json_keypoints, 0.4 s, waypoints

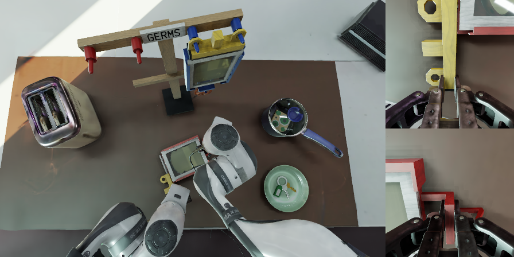R 506 -87 22, -1 0 -100, 38 -92 -1, 12. L 272 55 41, -6 -2 -100, 40 -92 0, 18. Camera 470 4 763, 15 -2 -99, 0 -100 2
{"right": {"points": [507.4, -87.1, 142.2, 499.5, -72.1, 22.4, 511.9, -101.9, 22.1]}, "left": {"points": [278.9, 58.2, 160.3, 279.5, 38.2, 40.5, 264.5, 72.6, 40.5]}}

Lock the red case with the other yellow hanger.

{"right": {"points": [506.7, -88.1, 140.3, 500.6, -78.6, 20.4, 508.6, -97.3, 20.2]}, "left": {"points": [286.5, 59.6, 156.2, 287.0, 49.5, 36.2, 279.2, 68.0, 36.3]}}
